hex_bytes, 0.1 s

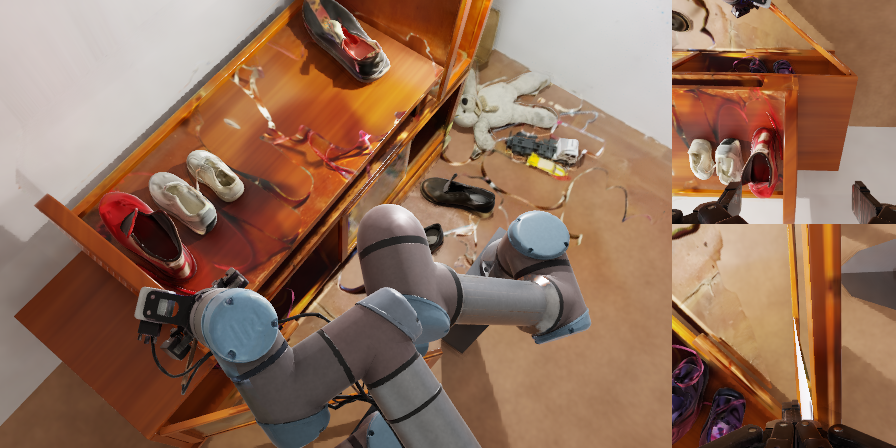R -32 1488 255, -31 95 -5, 17 0 -98, 0. L -216 870 248, -38 87 31, -61 1 -79, 88. Camera 1871, 0 91 41, 100 0 0

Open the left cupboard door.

7FD8388037EE8167CEFFD800800800800800800000
